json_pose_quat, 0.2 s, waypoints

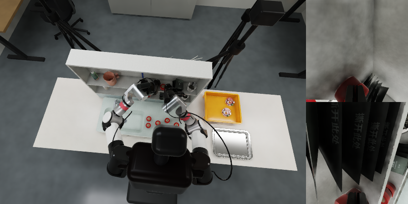R 517 -36 349, 70 8 -71, -71 -3 -70, 0. L 539 36 353, 61 -40 -68, 68 -18 71, 0. Camera 66 49 1331, 32 2 -95, 8 -100 1
{"right": {"position": [0.517, -0.036, 0.349], "rotation": [0.289, -0.674, 0.634, -0.245], "gripper": 0.000}, "left": {"position": [0.539, 0.036, 0.353], "rotation": [0.370, 0.752, 0.525, 0.147], "gripper": 0.000}}

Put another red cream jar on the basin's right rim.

{"right": {"position": [0.521, -0.029, 0.349], "rotation": [0.290, -0.675, 0.632, -0.245]}, "left": {"position": [0.541, 0.029, 0.353], "rotation": [0.370, 0.752, 0.526, 0.148]}}
